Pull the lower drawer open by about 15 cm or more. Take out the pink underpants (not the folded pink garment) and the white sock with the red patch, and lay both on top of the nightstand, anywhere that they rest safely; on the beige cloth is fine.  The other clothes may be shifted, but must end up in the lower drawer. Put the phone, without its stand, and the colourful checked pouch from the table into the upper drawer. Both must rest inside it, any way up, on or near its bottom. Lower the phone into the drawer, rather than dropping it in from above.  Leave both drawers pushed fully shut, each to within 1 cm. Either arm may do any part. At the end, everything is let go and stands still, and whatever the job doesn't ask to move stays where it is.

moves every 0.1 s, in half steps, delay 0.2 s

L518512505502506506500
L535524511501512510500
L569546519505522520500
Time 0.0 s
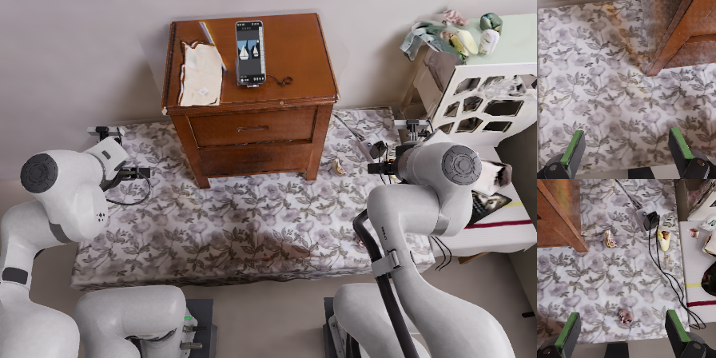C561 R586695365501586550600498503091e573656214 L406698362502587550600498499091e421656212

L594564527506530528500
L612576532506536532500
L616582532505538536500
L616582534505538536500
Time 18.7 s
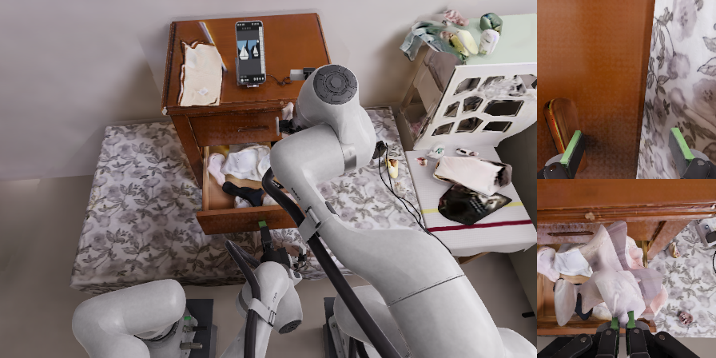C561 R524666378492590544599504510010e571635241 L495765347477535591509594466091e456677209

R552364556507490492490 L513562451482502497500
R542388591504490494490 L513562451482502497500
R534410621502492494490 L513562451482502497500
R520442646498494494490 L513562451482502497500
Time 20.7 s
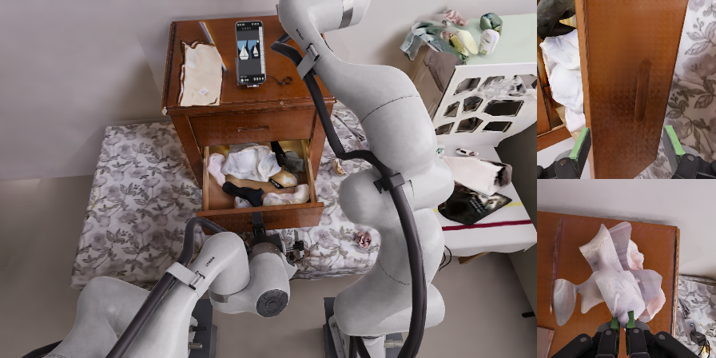C561 R523651463485584552597502524010e564642321 L491733340489572569514569429080e415646223

R504522500500506496490 L456452553444516500492
R506514496500506496490 L453472571444516500494
R506510494500506496490 L452488585442518502500
R509506493500506496540 L449506601442518502500
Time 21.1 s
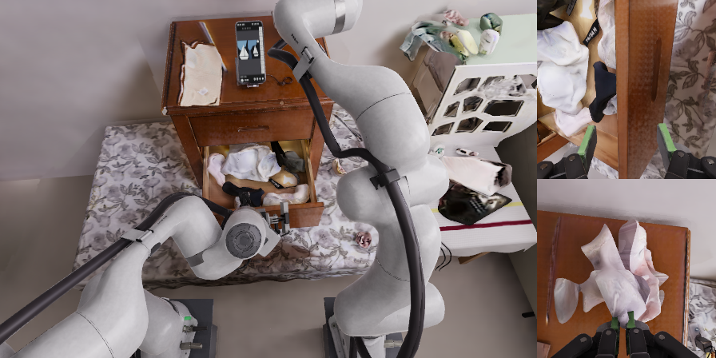C561 R521654465485584552597502524010e563643323 L483724347496588547510548413070e406639234

R509504491500506496540 L450516611440520504500
R509504491500506496540 L450522619442520504500
R509504491498506496540 L451524623444520504500
R509504489498504496540 L463520604454516505500
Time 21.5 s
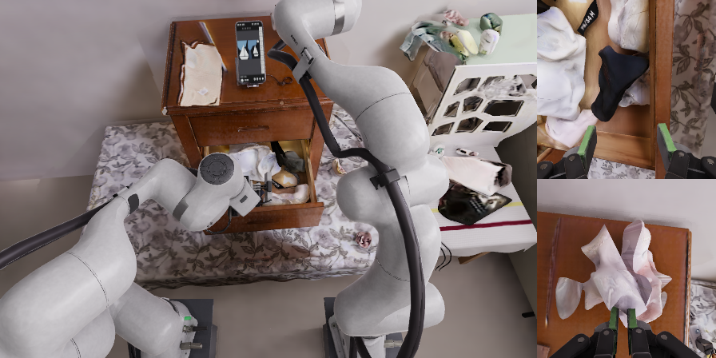C561 R521655465485583553597502524023e563643323 L474725361501597522502522403070e408632251

R507502490498502496540 L472514584464512505500
R505502492498502498538 L486508553477510506500
R504502494500502498528 L494498528486506505500
R502502496500500500519 L495494512492504503500
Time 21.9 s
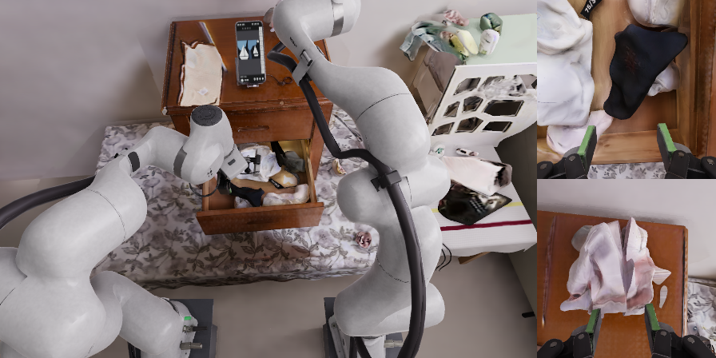C561 R522655464488584553597500522061e563642322 L469728374502600504496504400070e415628268

R502502500500500500510 L492490503494504504500
L490488501494502504500
R500498504 L490490499496502504500
R500500504 L490492503
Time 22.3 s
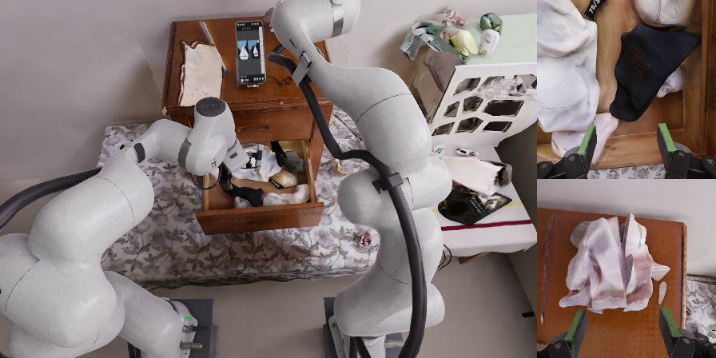C561 R522655463488584553598500522080e563642321 L469728375501600501495501400070e417627272

R498498504 L492496503
R498498504 L494500504
R498500504 L496502504
L498502502
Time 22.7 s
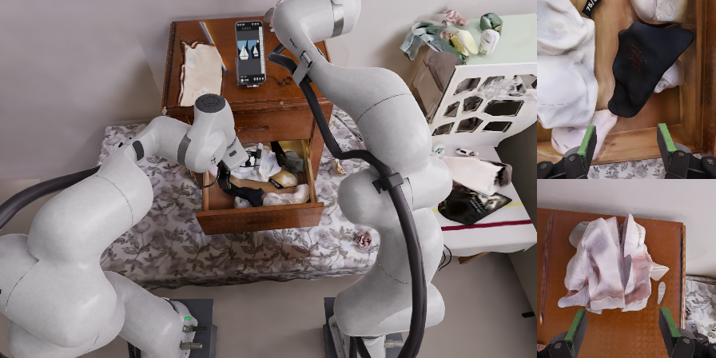C561 R523655464488584553598500522080e563642321 L468727376500600500495500400070e417627272

hold
hold
hold
hold
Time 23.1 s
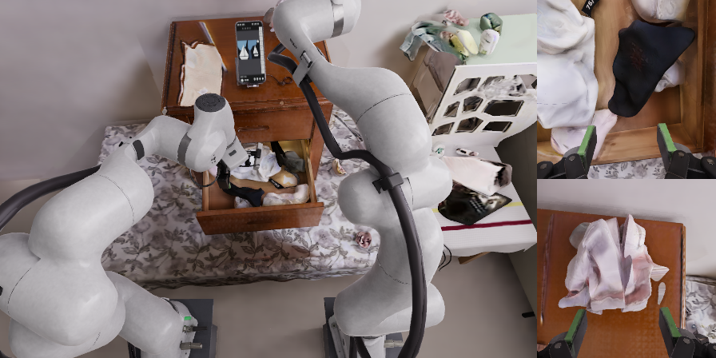C561 R522655464488584553598500522080e563641320 L468728376500600500495500400070e417627273

R501480490
R503460480
R509426453 L498514500
R515396427 L498528500
R528410388494500500500 L500556500
R534432360492498499500 L500578500
R541476341488498499500 L502586502
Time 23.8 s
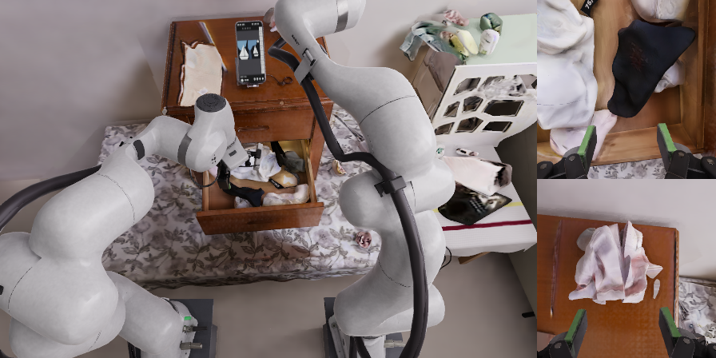C561 R524642456488582556598500521080e565638313 L468731375499600499495499400070e418627275

R546512327486498497500 L502582502
R551536319486498495500 L502572502
R555544317488498495500 L502562502
R559544318492498497500 L500556502
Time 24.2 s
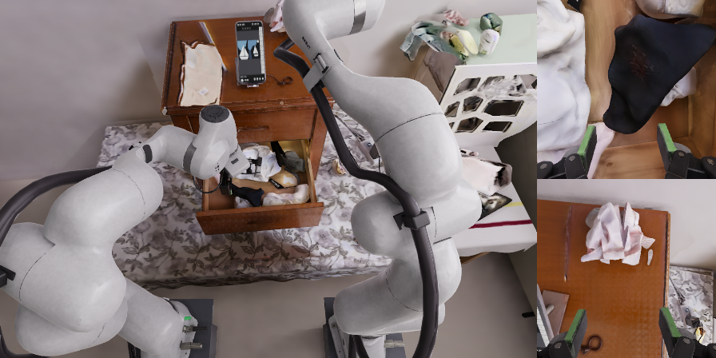C561 R528638439488584553598501522080e567632298 L468741375499600498495498400070e420628278

R561542322 L500554502
R560538326496498500500 L500544502
R558536328 L500536502
R556536332496498502500 L500522502504500496460
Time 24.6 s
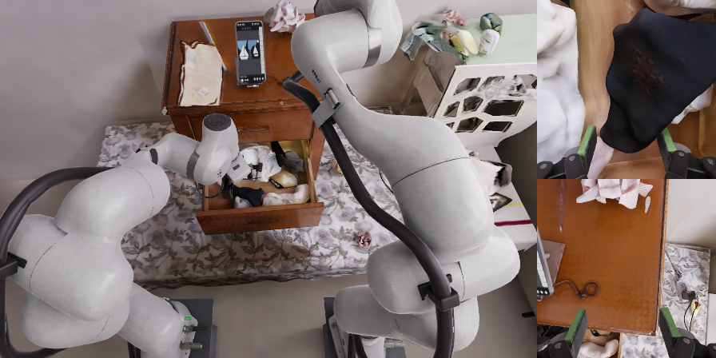C561 R534643416490587549598499521080e569628274 L468748376499600498495498400070e422628281

R552536331 L500514502504500496460
R552544333494498504500 L500508502504500496460
R550552333492498503500 L500506500504500496460
R547564339492498503500 L500508498504500498460
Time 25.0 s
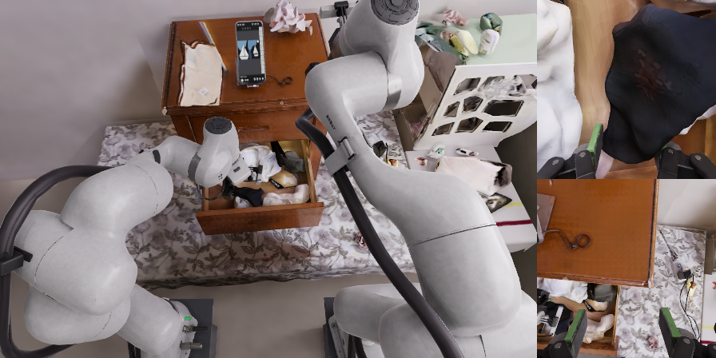C561 R542648394492587548598498520080e572631252 L468750376499600499494499400048e422628283

R545574345490498503500 L500508498502500498460
R542586355490498503500 L500508496502500498460
R542594363488498505500 L500508496502500498460
R539604374488498505510 L500494496
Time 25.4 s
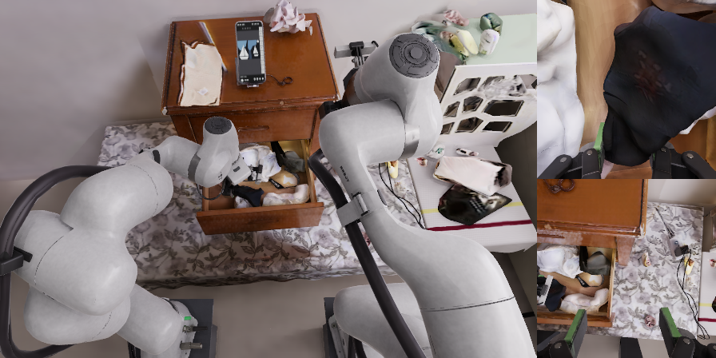C561 R549658374495590544598497517080e573639234 L468750376499600499494499400046e422628283

R538610382488498505510 L500480496
R536614388488498505507 L500450496
R534614390488498505500 L500422496
R534610394488500505500 L509392493
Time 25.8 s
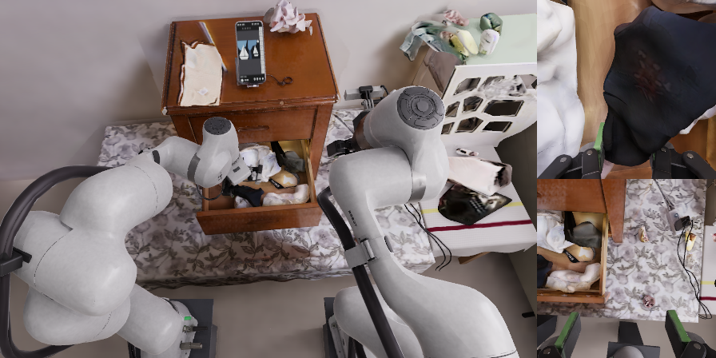C561 R557678357497593537599498514091e575651219 L469748376500600500494500400046e421628281

R533604396488500505500 L517372491
R526580414492498503500 L523380490
R521556431496498504500 L525398488
R513524455 L519434487
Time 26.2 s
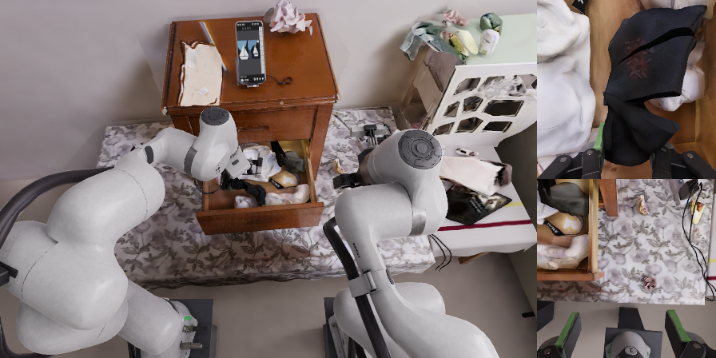C561 R561693346498595531599499512091e576660211 L470735377500600501493501400045e419627277

R508504469 L513462489
R506490478500494504500 L509480489496496502490
R503486482498494504500 L509486489496494502490
R503484484498494504500 L509486489496494500490
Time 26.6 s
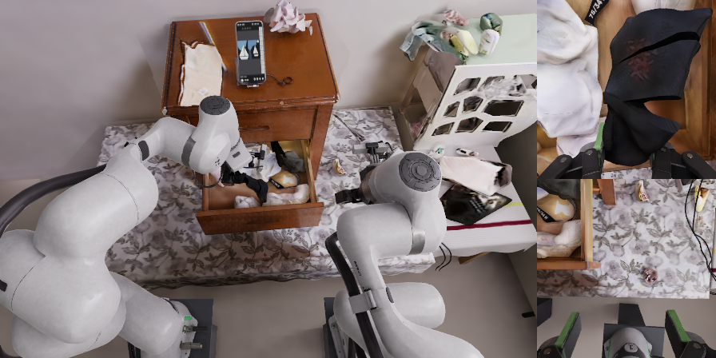C561 R563698342498595532599499511091e576666206 L471729377500600502492502400045e418627274

R501484486498494502500 L509486489496494500490
R501484488 L507486492
R499484490 L506488494
R498486494 L504492496
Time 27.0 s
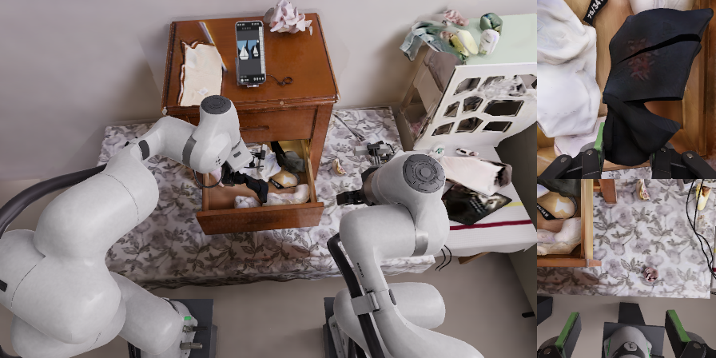C561 R563698341496595531599500513091e577667206 L472728376500600501494501400045e418627274

R498492498 L502496498
R498498502
R498502502
hold
